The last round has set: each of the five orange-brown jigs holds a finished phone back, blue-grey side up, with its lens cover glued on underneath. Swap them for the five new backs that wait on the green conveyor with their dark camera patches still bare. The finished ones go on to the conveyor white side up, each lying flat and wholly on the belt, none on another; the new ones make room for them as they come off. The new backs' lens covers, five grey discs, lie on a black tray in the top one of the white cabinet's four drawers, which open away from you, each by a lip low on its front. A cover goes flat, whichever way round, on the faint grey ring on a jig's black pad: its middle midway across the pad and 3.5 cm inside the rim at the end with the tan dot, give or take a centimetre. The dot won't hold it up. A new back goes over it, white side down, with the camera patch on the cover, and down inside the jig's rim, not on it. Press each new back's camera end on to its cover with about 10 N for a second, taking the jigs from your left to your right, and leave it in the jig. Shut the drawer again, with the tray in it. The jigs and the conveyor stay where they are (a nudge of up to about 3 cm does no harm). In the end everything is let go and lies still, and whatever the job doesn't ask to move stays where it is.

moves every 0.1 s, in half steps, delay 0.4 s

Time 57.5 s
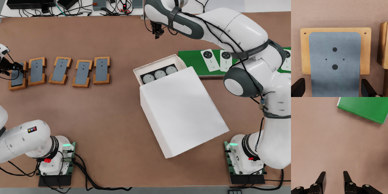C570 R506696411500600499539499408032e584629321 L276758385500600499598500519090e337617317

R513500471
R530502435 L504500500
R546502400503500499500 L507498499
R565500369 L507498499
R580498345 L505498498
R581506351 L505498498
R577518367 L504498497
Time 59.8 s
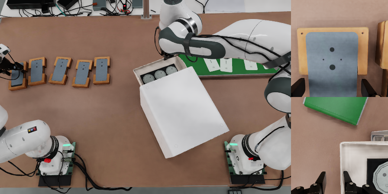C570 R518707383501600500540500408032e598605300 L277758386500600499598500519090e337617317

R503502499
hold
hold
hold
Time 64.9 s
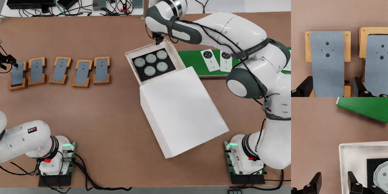C570 R507706410501600501536501407054e585626319 L280740387503600500598497519070e342609309

R488470501505492512500 L488566498
R475470496514484525500 L491548500
R464464492523476537500 L494530503
R455452478532466551500 L494514506
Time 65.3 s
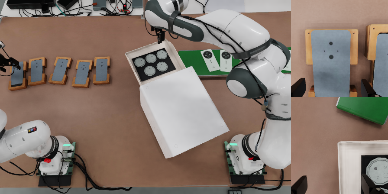C570 R507699409501600500539500408089e585626318 L278748386501600499598499520088e340612312

R456442463537460558500 L496506507
R460436452541456563500 L496502507
R465436447541456563500 L497502505
R466440448544458562500 L497504505
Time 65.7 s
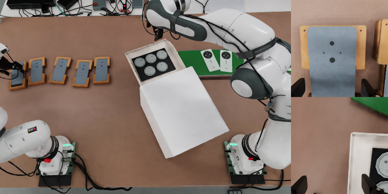C570 R500695412487599508546513412089e588622316 L277756385500600498598500520090e338615316

R469446456542462556500 L497504505
R482460470533472540500 L498504504
R481462476530474537500 L498504504
R483464484525480529500
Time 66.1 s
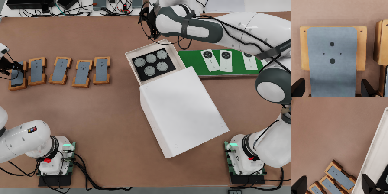C570 R488685409450584519553548430089e597610308 L277756385500600498598500520090e338616316

R475458487528478533500
R478464491525482529500
R469462490527478535500 L502500501
R471470496523484530500
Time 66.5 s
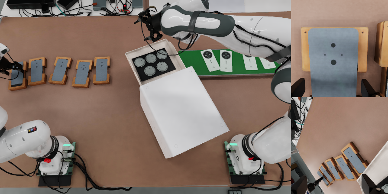C570 R483680404427565521548571449089e603606306 L277756385499600499598501520090e338616316

R457464495529476540500 L502502501
R443454492534468552500 L502504501
R433440494540460562500 L502506501
R437442503536464560500 L502508501
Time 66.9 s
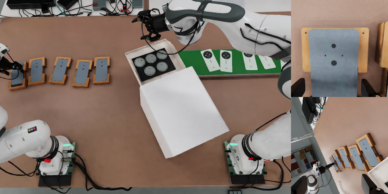C570 R479674401415549519540584463089e607606308 L276757385499600499598501520090e338616317

R444448511532470555500 L500508500
R454460514523480542500 L500506500
R462468512517486532500 L500504500
R475474509509494521500
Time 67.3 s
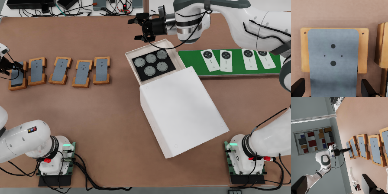C570 R472668396403524508523596485089e609609314 L277757386500600499598500521090e338616317

R485478508505498512500
R492482507502500505500
R494484506
R494486506
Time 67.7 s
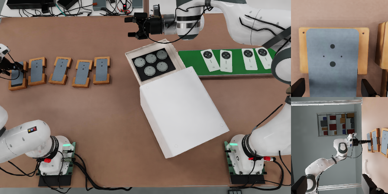C570 R466665396400504498504600498089e610616323 L277758386500600499598500521090e337617317

R495490504
R497494505
R499500506
R499504506
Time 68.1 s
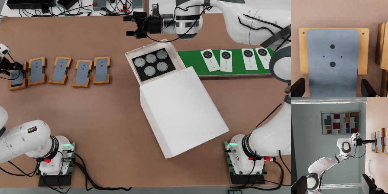C570 R465663397400501497501600500089e610617324 L277758386500600499598500521090e337617317

R500506504
R499506502
hold
hold
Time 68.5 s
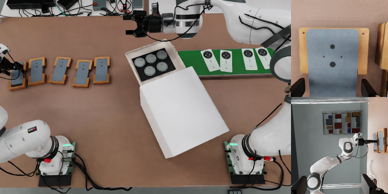C570 R465661397400500497500600499089e610617325 L277758386500600499598500521090e337617317

hold
hold
hold
hold
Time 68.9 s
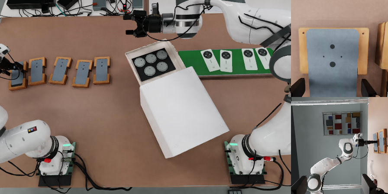C570 R465662398400500497500600499089e610618325 L277758386500600499598500520090e337617317

L500500500500500500491
L500500500500500500491
L500500500500500500487
L500500500500500500495
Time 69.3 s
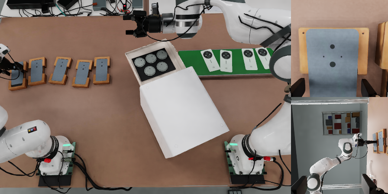C570 R465662398400500497500600499089e610618325 L277758386500600499598500520090e337617317

L500504500500500500495
L499508502
L499510502
L499512502
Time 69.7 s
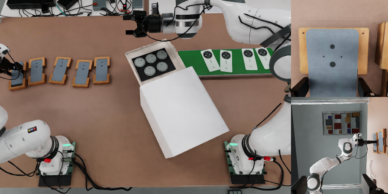C570 R465662398400500497500600499089e610618325 L277758386500600499598500520078e337617317

L499510502500500500490
L499508502500500500490
L499508502500500500491
L500510500500500500492
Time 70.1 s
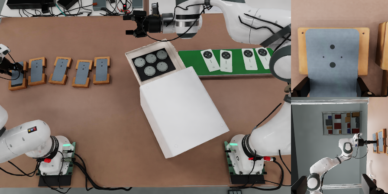C570 R465662398400500497500600499089e610618325 L277759386500600499598500520076e337617317

L498510499500500500492
L498510499500500500492
L498510499
L498510499
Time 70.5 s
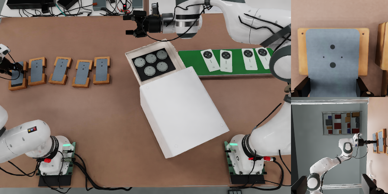C570 R465662398400500497500600499089e610618325 L277759386500600500598500520074e337617317

L498510499
L498510499
L500508500
L500506500
L498500499
L500494500
L500486500
L500480500
L500468500
L501458498
L503448495
L505444491
L505450487
L504458484
L503470481
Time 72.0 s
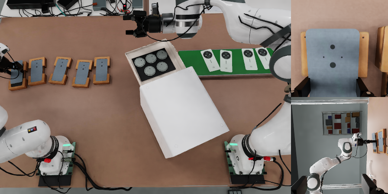C570 R465662398400500497500600499089e610618325 L276757387500600501598500520073e337616317

L503478481
L504484480493500501490
L504484480493500501490
L503484481
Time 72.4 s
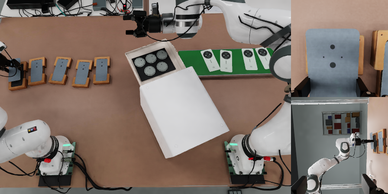C570 R465662398400500497500600499089e610618325 L276752388500600502598500520073e338614315

L502484483
L501484485
L501488489
L504492493
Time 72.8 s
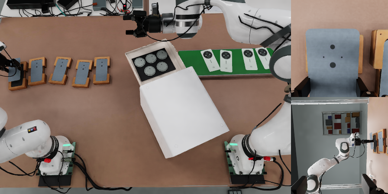C570 R465662398400500497500600499089e610618325 L276751388501600501598499520074e338614315

L505500496
L505504496
L504504497
L501502498
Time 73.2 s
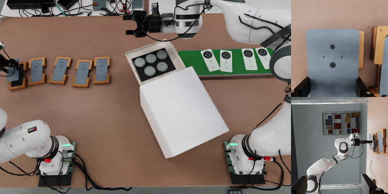C570 R465662398400500497500600500089e610618325 L276749386500600499598500520074e339613314

hold
hold
hold
L501494503
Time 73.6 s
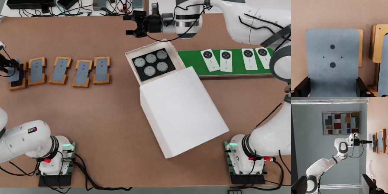C570 R465662397400501497501600500089e610618325 L277749386500600498598500520074e339613314

L505488503503500499490
L529472504504500493490
L554458506503502486490
L599438510504502475490
L635424515504502466490
L664416519508502459490
L679414520508504455490
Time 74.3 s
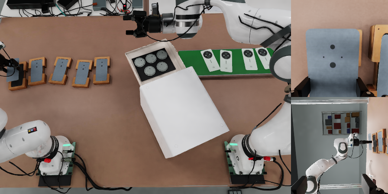C570 R465662397400501497501600500089e610618325 L278747386500600499598500520074e340611312

L687414520510506451490
L687416520510506451490
L686418521510506451490
L683418522512506452490
